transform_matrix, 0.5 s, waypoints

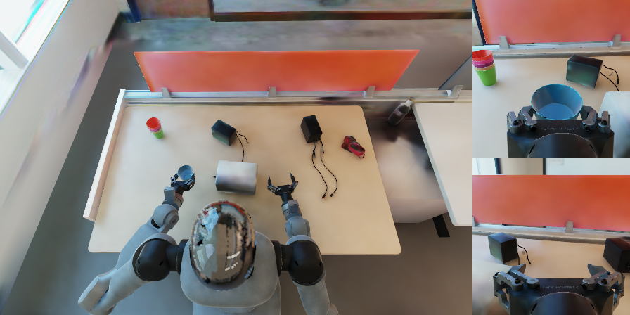R 427 -216 193, 96 16 -24, 16 -99 1, 102. L 433 245 181, 87 -11 -48, -11 -99 3, 75. Camera -87 -39 1366, 46 3 -89, 1 -100 -2
right matrix: 0.236 0.163 0.958 0.427 0.049 -0.987 0.155 -0.216 0.970 0.011 -0.241 0.193; gripper: 0.102
left matrix: 0.478 -0.108 0.872 0.433 -0.029 -0.994 -0.108 0.245 0.878 0.026 -0.478 0.181; gripper: 0.075

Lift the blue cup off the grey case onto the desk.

left matrix: 0.478 -0.092 0.874 0.426 -0.031 -0.996 -0.088 0.297 0.878 0.015 -0.478 0.092; gripper: 0.062
